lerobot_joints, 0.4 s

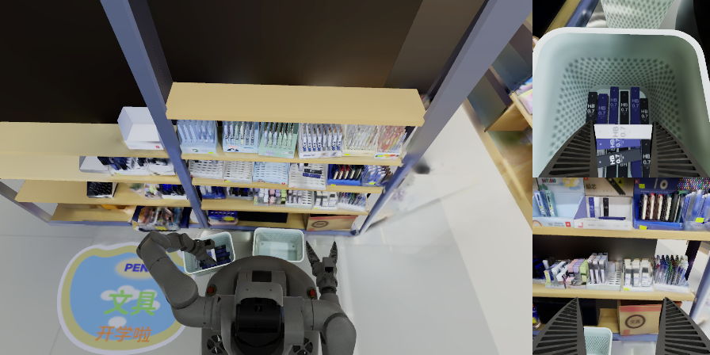R joints -128 3 9 -164 4 -17 5, 338 -270 539, 93 -2 -37, -1 -100 4, 116. L joints -24 46 152 -69 -61 -12 -18, 396 291 126, 10 -35 -93, -96 -29 1, 84. Camera -109 -12 1783, 54 0 -84, 2 -100 1
{"right_j1.pos": -128.2, "right_j2.pos": 3.2, "right_j3.pos": 8.9, "right_j4.pos": -163.7, "right_j5.pos": 4.0, "right_j6.pos": -16.7, "right_j7.pos": 5.2, "right_grip.pos": 97, "left_j1.pos": -23.6, "left_j2.pos": 45.8, "left_j3.pos": 151.7, "left_j4.pos": -68.9, "left_j5.pos": -60.7, "left_j6.pos": -12.0, "left_j7.pos": -17.6, "left_grip.pos": 70}

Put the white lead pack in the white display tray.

{"right_j1.pos": -128.2, "right_j2.pos": 3.2, "right_j3.pos": 8.9, "right_j4.pos": -163.7, "right_j5.pos": 4.0, "right_j6.pos": -16.7, "right_j7.pos": 5.2, "right_grip.pos": 97, "left_j1.pos": -40.6, "left_j2.pos": 54.7, "left_j3.pos": 156.4, "left_j4.pos": -86.5, "left_j5.pos": -55.8, "left_j6.pos": -3.6, "left_j7.pos": -17.3, "left_grip.pos": 50}
